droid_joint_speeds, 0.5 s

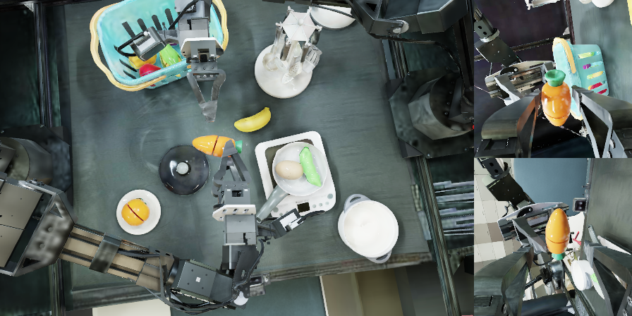R joints -25 41 -29 71 104 -21, 13 36 223, -96 10 -27, 27 4 -96, 56. L joints -32 39 -17 69 107 -21, -48 13 207, 97 -13 -20, -18 15 -97, 34. Camera -132 11 712, 14 -2 -99, -14 -99 0

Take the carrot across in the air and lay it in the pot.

[0.00, 0.00, 0.00, 0.00, 0.00, 0.00, 0.12, 0.00, 0.00, 0.00, 0.00, 0.00, 0.00, 1.00]
